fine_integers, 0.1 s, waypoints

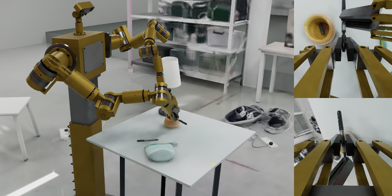R 533 47 89, 3 69 -72, -38 -66 -65, 10. L 474 50 113, 23 -11 -97, 23 -96 16, 10. Camera 984 -1677 862, -32 88 -34, 94 34 0
53280,4748,8924,-23343,4830,1502,1022,47425,5037,11327,29600,3736,3234,959

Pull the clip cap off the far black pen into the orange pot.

53528,4642,8982,-23352,4855,1439,0,46423,4879,11725,29562,3733,3148,0
